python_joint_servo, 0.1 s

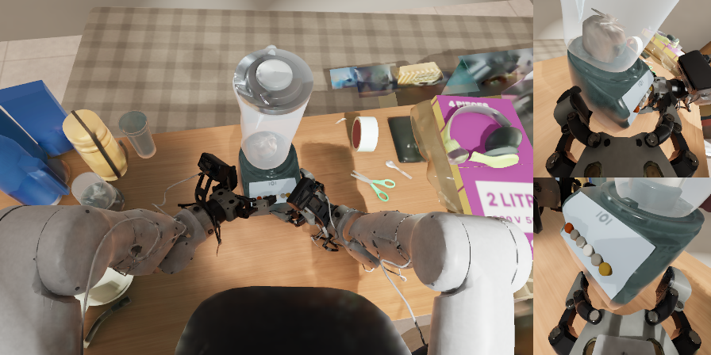R joints -146 86 91 -98 31 -3 -61, 524 -67 51, 60 75 -27, 80 -58 17, 120. L joints 144 88 -104 -103 -55 -22 59, 514 0 109, 65 -74 -18, -65 -66 38, 120. Camera 144 10 869, 45 -4 -89, -1 -100 4
right.servo_j([-2.554, 1.498, 1.587, -1.705, 0.546, -0.055, -1.056])
right.gripper.move(0.120)
left.servo_j([2.511, 1.532, -1.811, -1.797, -0.960, -0.377, 1.030])
left.gripper.move(0.120)

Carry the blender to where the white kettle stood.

right.servo_j([-2.507, 1.505, 1.598, -1.812, 0.523, 0.000, -1.107])
left.servo_j([2.480, 1.522, -1.865, -1.879, -0.909, -0.340, 1.081])
